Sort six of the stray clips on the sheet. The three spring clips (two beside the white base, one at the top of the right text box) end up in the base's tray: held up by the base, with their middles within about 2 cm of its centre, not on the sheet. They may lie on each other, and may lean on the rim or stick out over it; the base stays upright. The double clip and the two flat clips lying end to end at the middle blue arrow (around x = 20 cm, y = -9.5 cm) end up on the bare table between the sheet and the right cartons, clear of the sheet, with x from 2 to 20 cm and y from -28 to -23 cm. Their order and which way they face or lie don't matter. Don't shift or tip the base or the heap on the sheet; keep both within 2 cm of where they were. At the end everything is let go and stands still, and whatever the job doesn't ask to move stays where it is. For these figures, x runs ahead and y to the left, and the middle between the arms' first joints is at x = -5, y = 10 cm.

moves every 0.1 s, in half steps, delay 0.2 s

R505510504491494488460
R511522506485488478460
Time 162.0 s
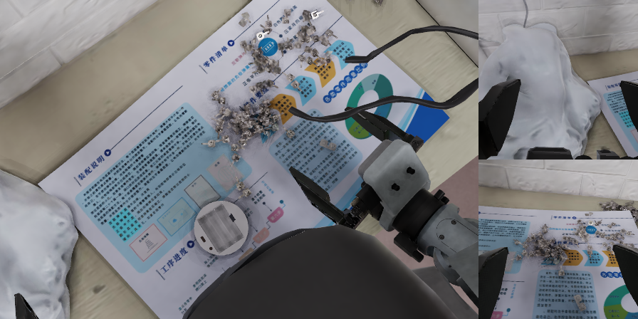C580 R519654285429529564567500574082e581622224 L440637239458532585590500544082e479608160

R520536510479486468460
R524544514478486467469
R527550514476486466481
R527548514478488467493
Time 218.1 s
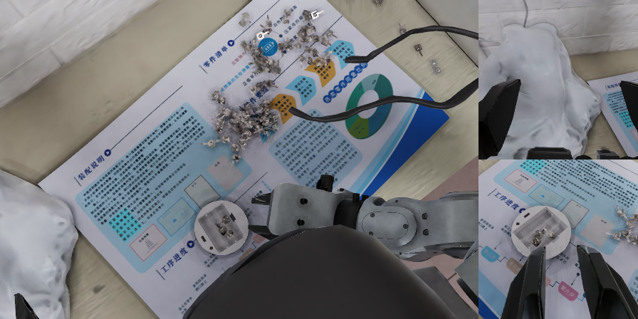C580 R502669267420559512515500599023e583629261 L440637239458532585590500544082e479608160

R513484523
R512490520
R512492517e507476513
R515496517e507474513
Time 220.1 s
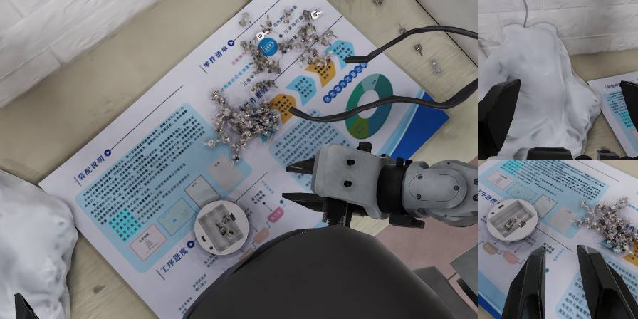C580 R511664275419557513516501599023e589616263 L440637239458532585590500544082e479608160

hold
hold
hold
hold
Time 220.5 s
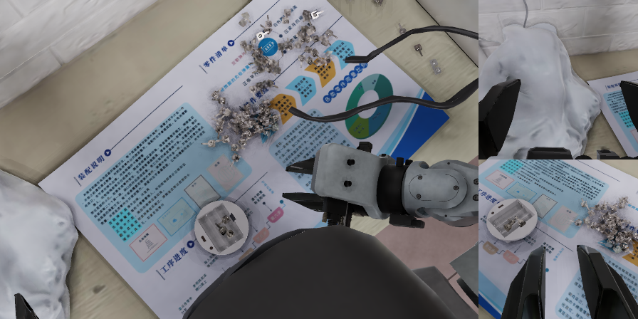C580 R511664275419557513516501599023e589616263 L440637239458532585590500544082e479608160

hold
hold
hold
hold
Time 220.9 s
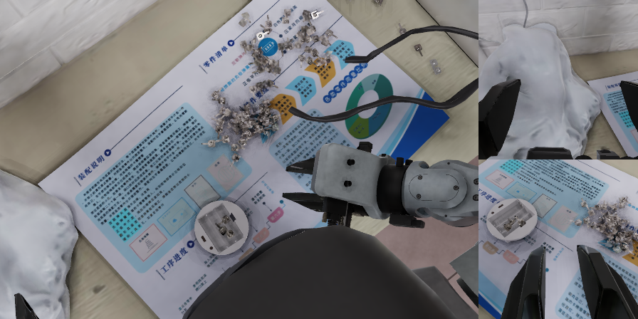C580 R511664275419557513516501599023e589616263 L440637239458532585590500544082e479608160

done
